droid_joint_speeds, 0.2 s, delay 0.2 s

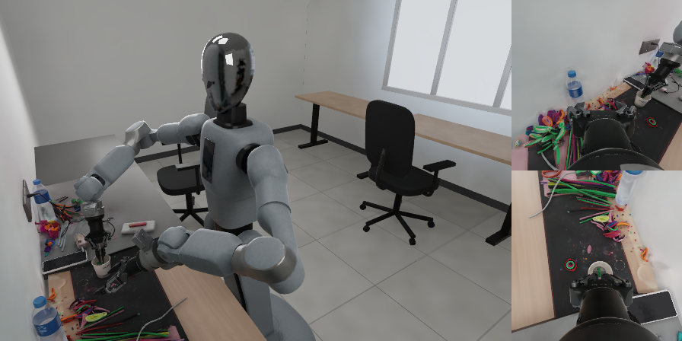R joints -3 30 -54 94 24 -38 -51, 459 -243 54, 10 30 -95, 96 -29 1, 7. L joints 5 -31 64 -121 -80 13 -31, 495 24 174, 67 -53 -53, -62 -78 0, 90. Camera 549 940 927, -52 -74 -42, -82 57 0

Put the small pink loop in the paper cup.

[0.01, -0.01, 0.01, 0.01, 0.00, -0.01, 0.00, 0.80, 0.00, 0.00, 0.00, 0.00, 0.00, 0.00, 0.00, 0.12]
